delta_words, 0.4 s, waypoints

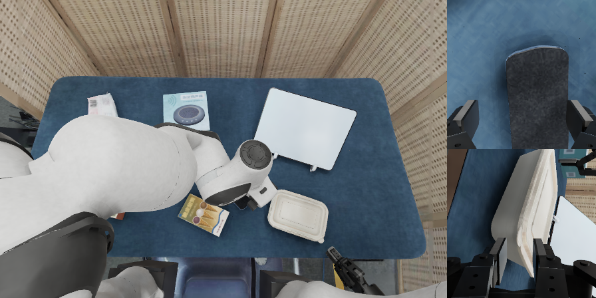R 335 783 -21, -48 31 82, -15 -95 27, 22. L 67 796 177, -1 100 -1, -76 -2 -65, 69. Camera 847, 1 93 38, 100 -1 0

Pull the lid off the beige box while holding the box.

R right 0 tipaway 0 L right 55 up 18 away 8 tipnear 22 cw 7 tipright 16 open 1
